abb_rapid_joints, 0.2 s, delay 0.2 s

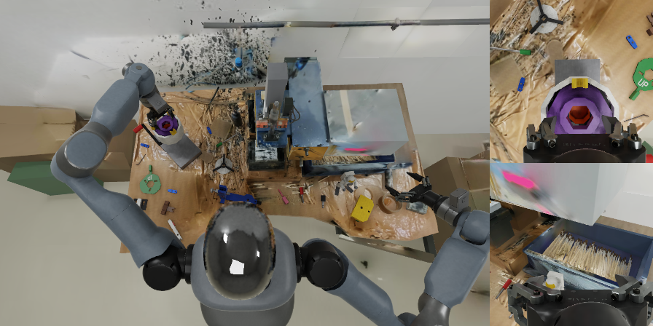R joints -120 39 108 93 37 -24 -76, 294 -572 282, 70 40 -60, 49 -87 -2, 103. L joints 112 56 -60 -70 -31 -32 68, 566 328 248, 1 0 -100, -68 73 -1, 68. Camera -16 -15 1283, 36 1 -93, -1 -100 -1
T_ROB_R: MoveAbsJ [-119.8,39.1,107.8,93.0,36.9,-24.1,-76.5], vmax, fine, tool0;
T_ROB_R: g_MoveTo 103.2;
T_ROB_L: MoveAbsJ [111.9,56.0,-60.3,-69.9,-30.5,-31.8,67.7], vmax, fine, tool0;
T_ROB_L: g_MoveTo 68.4;

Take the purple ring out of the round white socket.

T_ROB_L: MoveAbsJ [112.1,56.2,-60.3,-69.5,-31.0,-31.7,68.1], vmax, fine, tool0;
T_ROB_L: g_MoveTo 42.9;
